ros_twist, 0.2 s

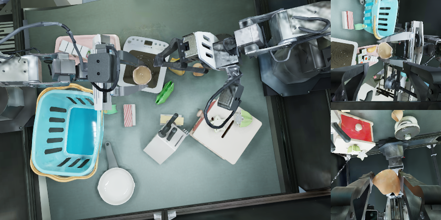R 26 -1 257, 4 86 -51, -99 12 12, 37. L 19 56 309, 4 -84 -54, 3 -54 84, 62. Camera 143 36 774, -6 1 -100, 13 99 0

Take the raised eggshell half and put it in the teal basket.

right_twist: {linear: {x: 0.001, y: -0.007, z: 0.001}, angular: {x: -0.01, y: 0.01, z: 0.01}}
right_gripper: {position: 0.000}
left_twist: {linear: {x: 0.000, y: 0.000, z: 0.000}, angular: {x: 0.00, y: 0.00, z: 0.00}}
left_gripper: {position: 0.063}
